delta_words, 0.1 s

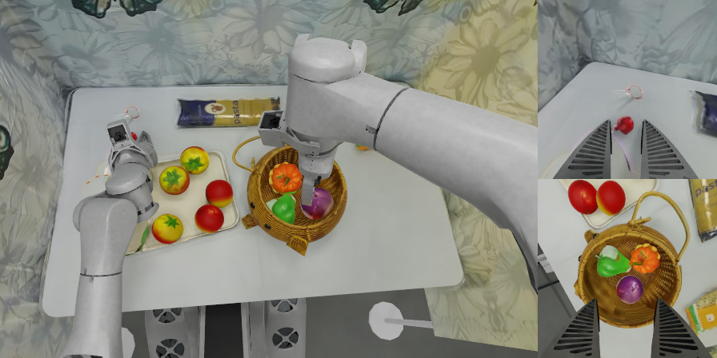R 148 645 251, 16 99 -5, 25 1 97, 93. L -291 812 415, -29 68 68, 92 0 39, 50. Camera 829, 8 93 36, 100 -9 0

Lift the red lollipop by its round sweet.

R right 3 up 5 away 2 tipright 1 open 2 L left 2 up 1 away 3 tipaway 0 close 14
